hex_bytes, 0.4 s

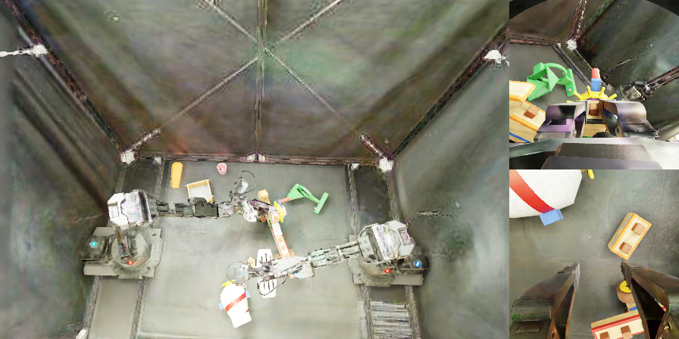R 37 1134 130, -22 97 2, -8 -4 100, 40. L 80 1083 370, 97 18 16, 24 -72 -66, 12. Camera 1244, 1 90 44, 100 -2 0

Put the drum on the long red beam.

8856B390F8F985A581379800800800800800800FFF
